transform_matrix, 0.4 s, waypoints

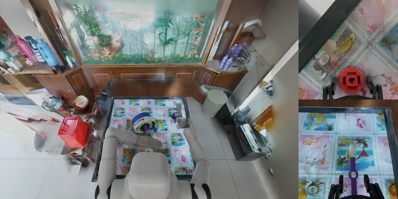R 665 -244 88, 71 4 -70, 6 -100 0, 44. L 254 24 16, -17 18 -97, 71 70 0, 67. Camera -72 14 1237, 64 0 -77, 2 -100 1
right matrix: 0.703 0.060 0.708 0.665 0.042 -0.998 0.043 -0.244 0.709 0.000 -0.705 0.088; gripper: 0.044
left matrix: -0.684 0.710 -0.169 0.254 0.687 0.704 0.177 0.024 0.245 0.005 -0.970 0.016; gripper: 0.067

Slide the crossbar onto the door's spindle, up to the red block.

right matrix: 0.703 0.060 0.709 0.672 0.044 -0.998 0.040 -0.244 0.710 0.003 -0.705 0.073; gripper: 0.037
left matrix: -0.685 0.708 -0.171 0.254 0.685 0.706 0.178 0.024 0.247 0.005 -0.969 0.016; gripper: 0.068
